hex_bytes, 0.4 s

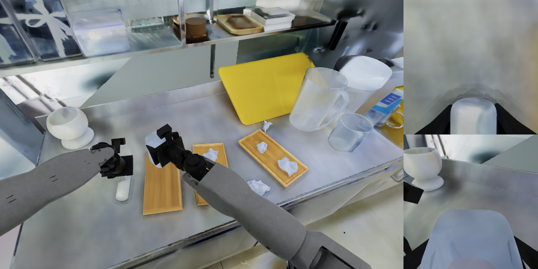R -165 552 474, -69 20 69, 70 0 71, 74. L -297 660 419, -4 93 36, 99 0 13, 41. Base. Head -4 47. Camera 683, 0 74 68, 100 0 0

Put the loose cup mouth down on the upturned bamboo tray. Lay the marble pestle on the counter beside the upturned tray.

79D81382B7FC8077F863B80B8037F380A8007FFFFF800800800800800
